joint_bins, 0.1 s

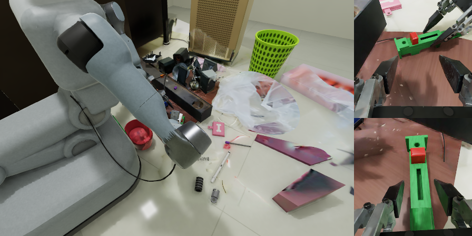R joints -39 41 -57 90 52 -1 19, 367 -118 43, 55 41 -73, 60 -80 0, 45. L joints -5 -59 112 -85 -65 -24 -6, 369 -15 105, 24 -76 -60, -95 -31 0, 59. Camera -97 -660 893, 43 53 -74, 77 -63 0

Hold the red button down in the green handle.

128 129 128 125 127 130 128 116 128 128 128 128 128 128 128 150
